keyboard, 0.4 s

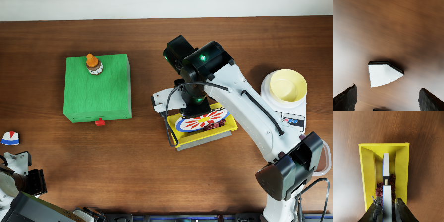R 46 707 268, -12 99 -3, -26 0 97, 8. L -409 853 76, -8 100 2, 93 7 35, 64. Camera 906, -1 94 35, 100 1 0

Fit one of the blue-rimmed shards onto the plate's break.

R> f1 x7
